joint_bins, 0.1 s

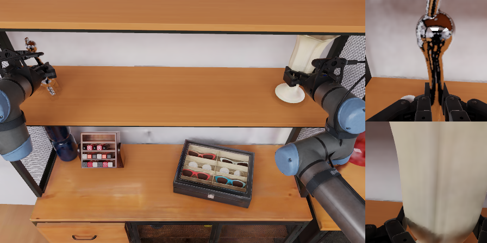R joints -68 -97 -87 -12 76 3, 737 -398 608, 96 11 -26, 11 -99 1, 73. L joints -81 -96 -84 -19 82 -1, 734 420 608, 95 1 -32, 3 -100 5, 14. Camera -9 -7 1173, 67 -2 -74, -1 -100 2

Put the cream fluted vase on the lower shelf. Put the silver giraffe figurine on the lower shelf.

128 128 128 129 128 128 95 128 128 128 129 128 128 1
